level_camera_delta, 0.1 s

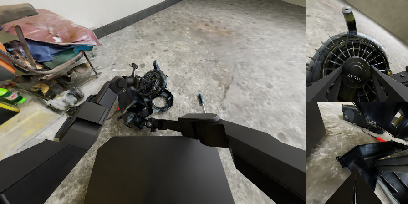R -74 712 201, -90 43 11, 0 -24 97, 0. L -46 454 420, 83 40 38, 53 -41 -74, 65. Base. Camera 751, 0 87 50, 100 0 0

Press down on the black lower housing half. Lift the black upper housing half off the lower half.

R501505501501500498500 L493494500501500498458 B500500500
